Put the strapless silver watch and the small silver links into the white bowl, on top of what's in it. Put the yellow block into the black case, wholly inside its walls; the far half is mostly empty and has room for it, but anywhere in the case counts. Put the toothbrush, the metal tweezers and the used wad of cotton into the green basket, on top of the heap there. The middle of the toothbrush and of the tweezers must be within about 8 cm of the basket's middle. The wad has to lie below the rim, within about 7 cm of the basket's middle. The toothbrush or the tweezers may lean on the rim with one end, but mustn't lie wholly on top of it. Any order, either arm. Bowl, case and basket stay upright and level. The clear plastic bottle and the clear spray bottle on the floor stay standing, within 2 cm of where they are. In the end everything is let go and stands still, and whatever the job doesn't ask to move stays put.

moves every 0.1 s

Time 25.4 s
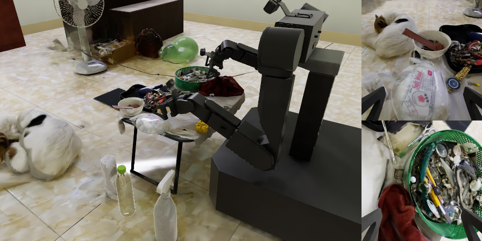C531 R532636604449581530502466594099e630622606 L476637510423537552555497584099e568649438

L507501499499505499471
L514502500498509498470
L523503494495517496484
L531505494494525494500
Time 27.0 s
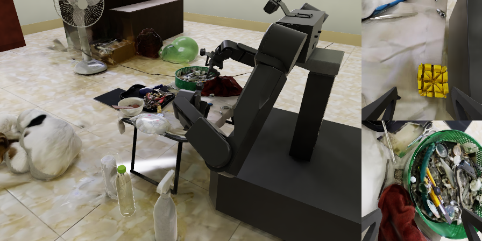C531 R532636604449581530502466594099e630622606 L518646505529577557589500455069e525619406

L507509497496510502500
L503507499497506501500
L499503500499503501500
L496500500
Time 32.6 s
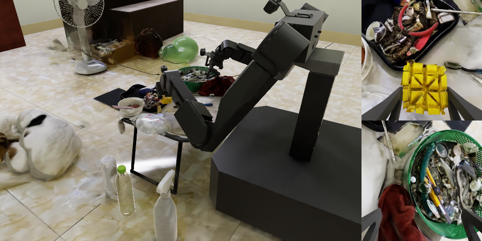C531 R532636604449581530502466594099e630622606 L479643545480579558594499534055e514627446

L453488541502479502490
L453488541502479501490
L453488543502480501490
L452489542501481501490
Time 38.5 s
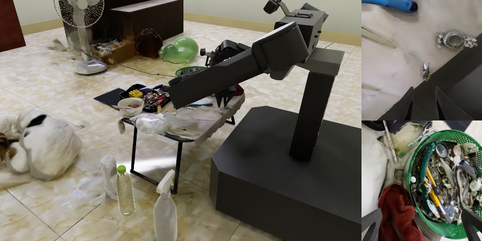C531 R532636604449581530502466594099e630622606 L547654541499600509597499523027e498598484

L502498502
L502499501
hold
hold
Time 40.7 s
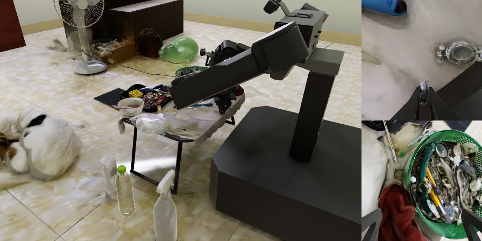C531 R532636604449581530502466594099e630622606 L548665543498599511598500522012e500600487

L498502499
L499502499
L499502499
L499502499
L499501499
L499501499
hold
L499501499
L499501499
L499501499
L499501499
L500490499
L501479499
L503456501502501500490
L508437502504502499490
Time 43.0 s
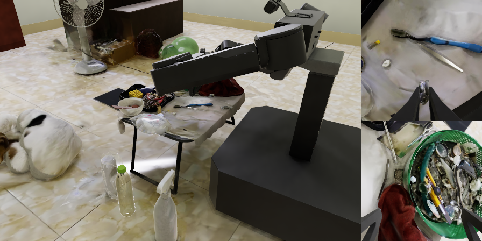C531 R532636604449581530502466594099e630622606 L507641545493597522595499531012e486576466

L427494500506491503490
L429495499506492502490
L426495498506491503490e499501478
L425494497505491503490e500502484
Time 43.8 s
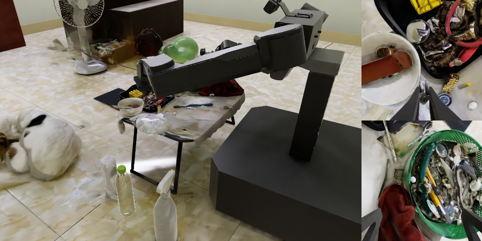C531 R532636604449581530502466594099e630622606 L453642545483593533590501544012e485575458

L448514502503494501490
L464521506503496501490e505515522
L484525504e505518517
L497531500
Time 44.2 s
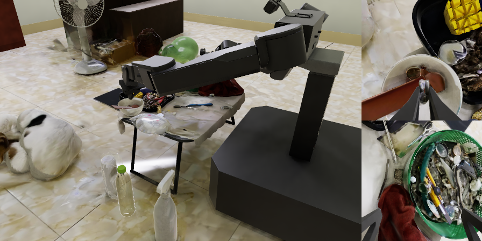C531 R532636604449581530502466594099e630622606 L439646547479591537587501549012e486577465

L506530498
L507522501
L507511503499502500514
L508508503499502500515
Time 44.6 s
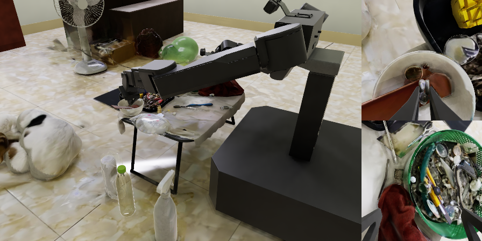C531 R532636604449581530502466594099e630622606 L438652546479591536587500550018e487580467

L508507502499502499512
L509507503
L509507503
L509507503
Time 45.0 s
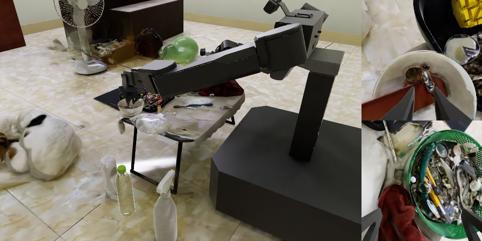C531 R532636604449581530502466594099e630622606 L438652546479591536587500550024e487580467

L509506503
L506503502
L504500503
L502499502
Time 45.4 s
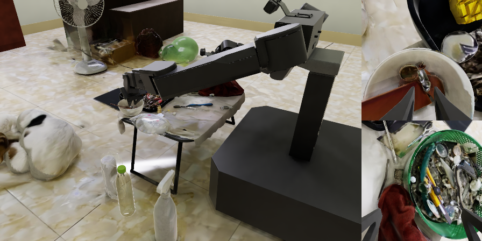C531 R532636604449581530502466594099e630622606 L440653546480591535587500549024e487581467

hold
hold
hold
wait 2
L501489500
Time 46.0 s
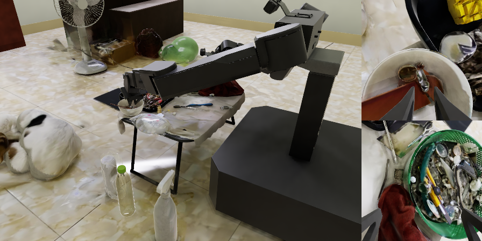C531 R532636604449581530502466594099e630622606 L441653546481592535587500549024e487581466

L503478500
L516466503501506501518
L524458499501511501518
L534463501500517501509
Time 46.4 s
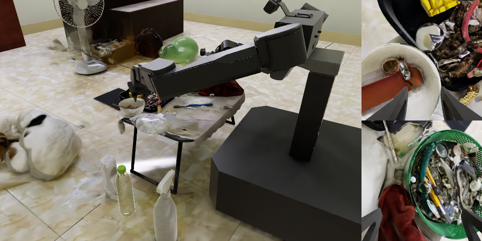C531 R532636604449581530502466594099e630622606 L451646547486593534592499538041e486578462

L545476507500520501500
L551491506499523500500e500501491
L548495502498524500500e500502493
L542496499498522500500
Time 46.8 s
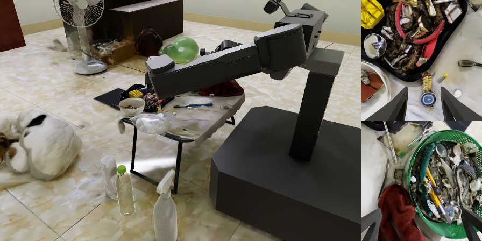C531 R532636604449581530502466594099e630622606 L470641551497594535600500508041e485577460

L542500497496523500500
L543501498496524500500
L542498503497525502500
L544497507497527502500
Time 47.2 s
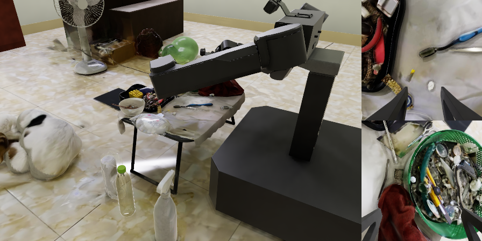C531 R532636604449581530502466594099e630622606 L491645549511596526595498468041e485577462

L546492511498528502500e502499521
L542490511499526504500e503499522
L543491511500525502500
L545494509499527502500
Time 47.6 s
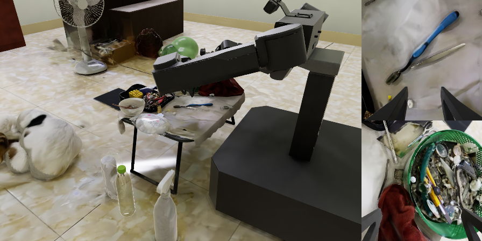C531 R532636604449581530502466594099e630622606 L508644552517597519578499437041e487578470

L544495509498527504500
L544492509499525504500
L545492509500525504500
L546495508500525504500
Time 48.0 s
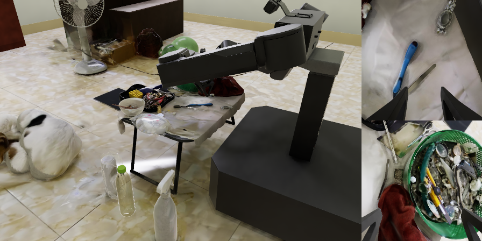C531 R532636604449581530502466594099e630622606 L531645554518598508545499411041e491577484

L547496509500524504500
L544501508500521504500
L540507508500518504500
L530514505500513503500
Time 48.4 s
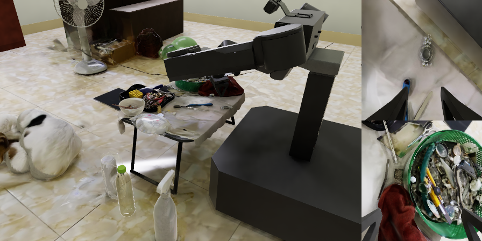C531 R532636604449581530502466594099e630622606 L548647557514599503517501402041e497578498

L523518503500510501500
L515519499499505499500
L508515501499502500500
L501507503
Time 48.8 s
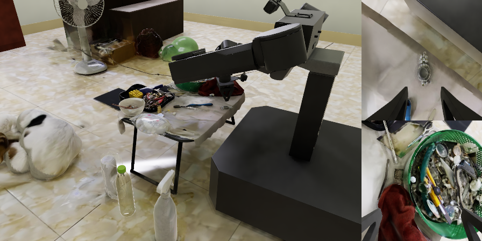C531 R532636604449581530502466594099e630622606 L554652557513599502508501400041e500582502

L499503503
L498502501
L498502501
L498502501
L498502501
L498502501
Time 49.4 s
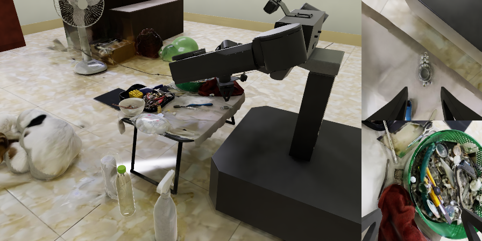C531 R532636604449581530502466594099e630622606 L554652557513599502508501400041e501583502

hold
hold
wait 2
L501510500
L503520499499501499500
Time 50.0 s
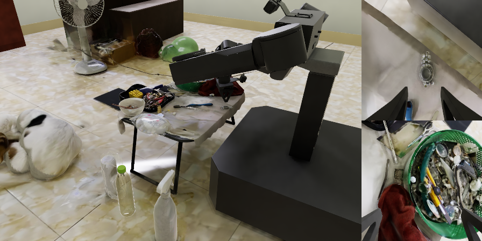C531 R532636604449581530502466594099e630622606 L554655557513599502508501400041e501584502

L505525498
L503525500
L501517500
L500511499
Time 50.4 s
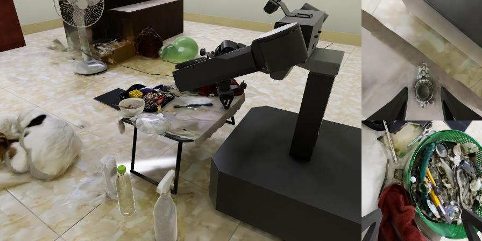C531 R532636604449581530502466594099e630622606 L555664557514599501508500400041e503590502

L499505501
L499502501
L500500501500501501460
L501500501500501500460
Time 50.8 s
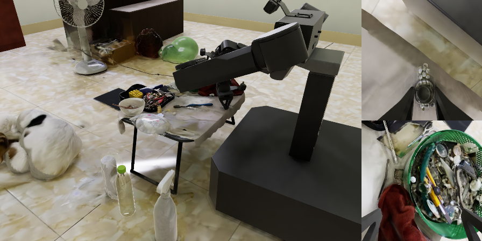C531 R532636604449581530502466594099e630622606 L554665557514599501508500400026e504591502

L501500500500501500474e501504498
L499500500501500501479e500504498
L500500501501499500479
L499500499500500500479
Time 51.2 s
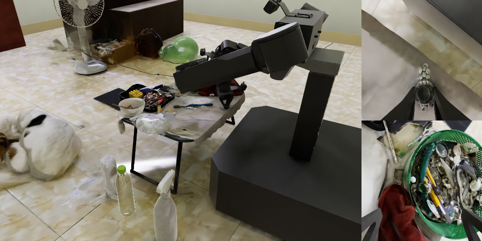C531 R532636604449581530502466594099e630622606 L555665557514599501507500400022e504591502

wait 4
L501489500
L501478500
L503457501501498499490
L498440503502495500490
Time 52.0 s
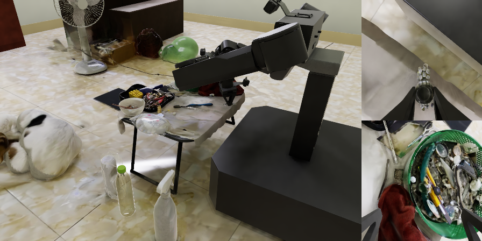C531 R532636604449581530502466594099e630622606 L558656556516599499511497401022e502588501

L480438503503490501490
L468445500503485500490
L452467495502481499490
L444482495503479499490e476475461
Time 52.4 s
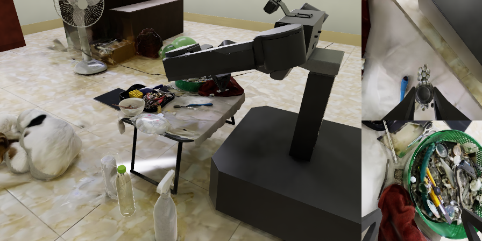C531 R532636604449581530502466594099e630622606 L546640556517598505533499406022e494576493

L442491494502476498490e479482460
L440491493501476500490
L444493495502475498490
L444493497503474498490
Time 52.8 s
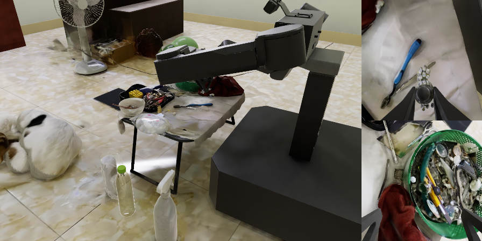C531 R532636604449581530502466594099e630622606 L525639553516598513562500422022e488573478

L444494496502472498490
L444494495502472498490
L446495495503473497490
L447497493504472497490
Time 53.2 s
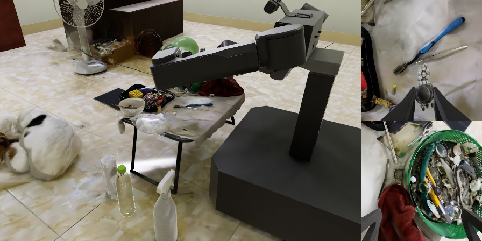C531 R532636604449581530502466594099e630622606 L504638552511597522587501451022e485573467

L447499492503472498490
L448499492503473497490
L447498494504473498490
L445498492504473499490
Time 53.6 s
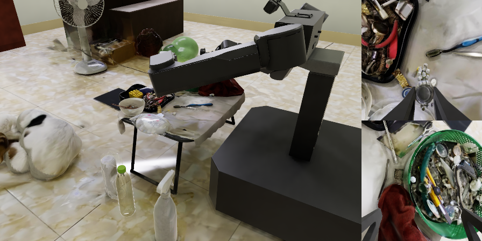C531 R532636604449581530502466594099e630622606 L484638550502595530599502486022e485574459

L445498491503474499490e501509486
L444498491503474498490e501509490
L442499492504475499490
L439498490503475500490
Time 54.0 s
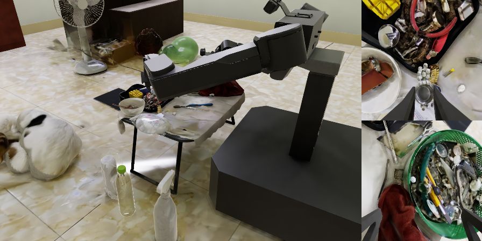C531 R532636604449581530502466594099e630622606 L463638547492594533598501521022e485577457

L439500490503477501490
L441503493503479501490
L455514497502484500490
L470522502502488500490
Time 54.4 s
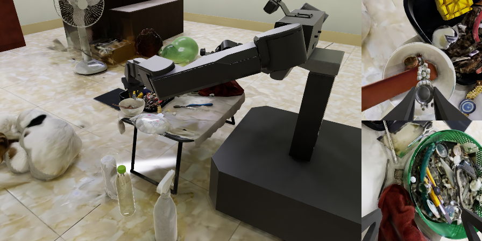C531 R532636604449581530502466594099e630622606 L443641543483593532590502543022e485577459

L486526503501493499490e505517515
L496528501e505518511
L500519503
L499509504
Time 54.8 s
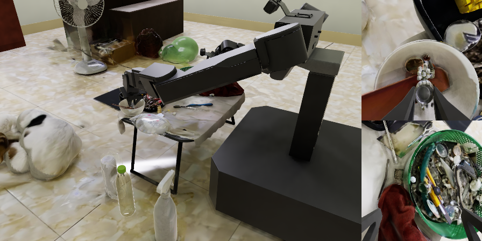C531 R532636604449581530502466594099e630622606 L440652542482593531587500549022e487583463

L498501506501500501514
L500499505501500500512
L501499505501501500510
L501499505
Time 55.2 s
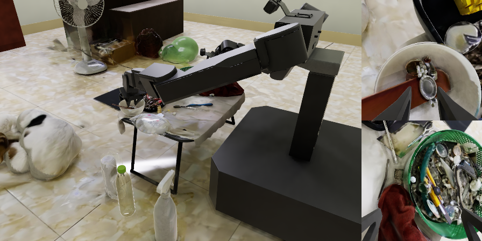C531 R532636604449581530502466594099e630622606 L440652543482593532588501548032e487584463

L500499504
L500499504
L501498504
L500498503
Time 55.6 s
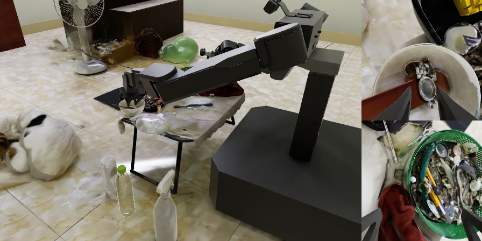C531 R532636604449581530502466594099e630622606 L440653543482593532588500548032e487584464

L500498502
L499498501
L500498501
L499498501
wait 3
R495502490499500498460 L500487500
R491504479497499497460 L500476499
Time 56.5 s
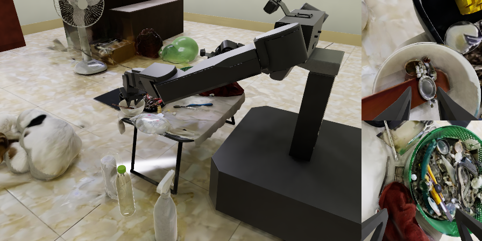C531 R532637603452583529501468595074e628621606 L441652543483594531587500548032e487583462

R479506459494496494460 L505464484504501502500
R474508450491496490468e449476518 L505451467507501504500
R469508445489496489484e435444537 L507462443510503506500
R477507456494494484500 L514478439514505507500
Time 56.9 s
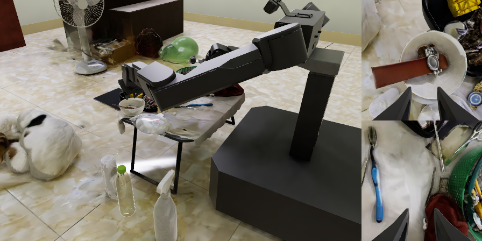C531 R523640581464592512494485599031e608613610 L441636531476587543588501547032e487580442

R480515462493497485500 L524494442512506505500e520508419
R479523458492498487500 L529506444509505503500e524508429
R484527461492498489500e461496486 L522501456508504503500
R486524475495499493500e472495489 L515494460505503503500
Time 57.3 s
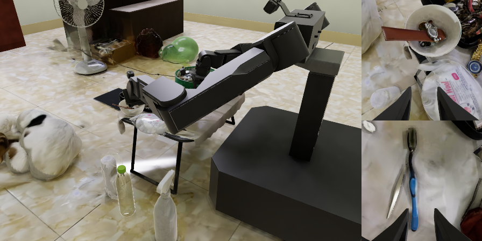C531 R516648564479598499489499599031e591606609 L449636512474578556591500542032e494581417

R491517492498500496500 L509494471503501502500
R495515496499501497500 L510500478501501500500
R497509495e491494499 L508502488
R499505495e492493500 L506501492
